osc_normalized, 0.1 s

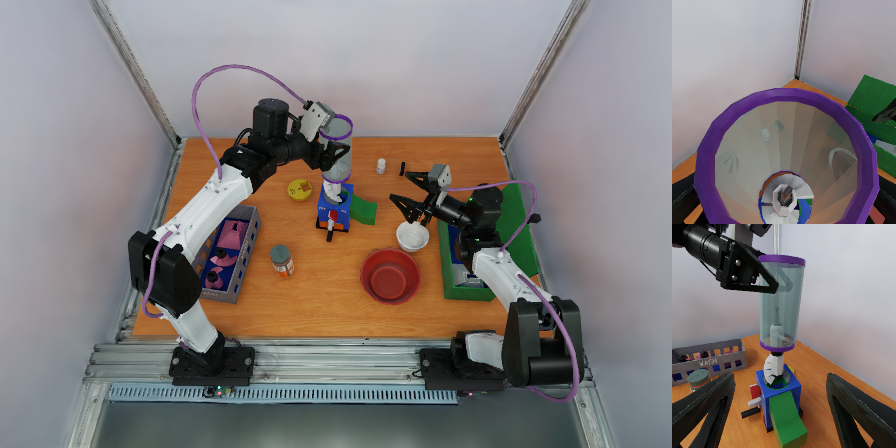R 337 -151 286, 54 84 0, 84 -54 1, 68. L 430 5 344, 54 -76 -36, -80 -60 4, 74. Camera -160 -12 966, 51 2 -86, 1 -100 -1

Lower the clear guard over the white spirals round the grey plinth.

[0.000, 0.000, 0.000, 0.000, 0.000, 0.000, -0.49, 0.000, 0.001, -0.017, 0.003, -0.005, 0.000, -0.58]
